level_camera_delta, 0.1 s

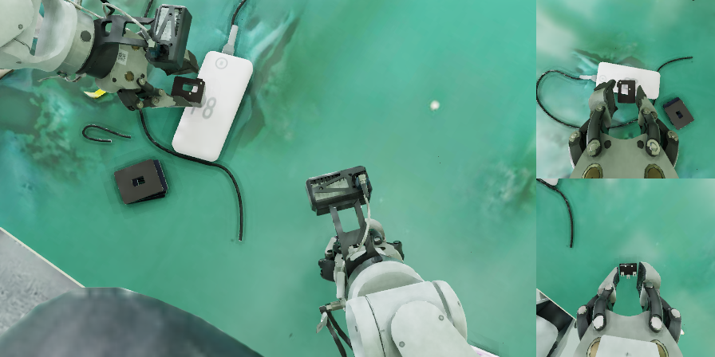R 102 986 113, -12 89 44, 97 1 25, 31. L -107 971 309, 75 65 -11, -15 0 -99, 32. Camera 1043, 0 98 19, 100 0 0

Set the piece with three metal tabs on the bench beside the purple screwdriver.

R568503478499504499487 L527508494500501499488
